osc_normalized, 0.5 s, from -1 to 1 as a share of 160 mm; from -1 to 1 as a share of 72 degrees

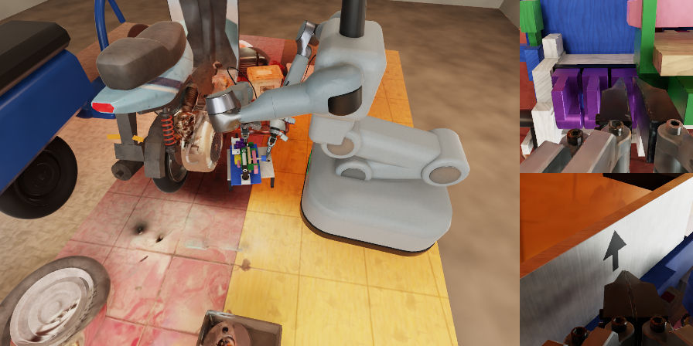R 266 -68 119, 11 75 -66, -25 66 71, 0. L 376 -53 202, 0 0 -100, -35 94 0, 7. Camera 63 880 1126, 16 -63 -76, -97 -25 0

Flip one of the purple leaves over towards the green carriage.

[-0.042, 0.003, -0.018, 0.000, -0.004, -0.002, 1.00, -0.004, 0.000, 0.000, 0.000, 0.000, 0.000, 0.99]
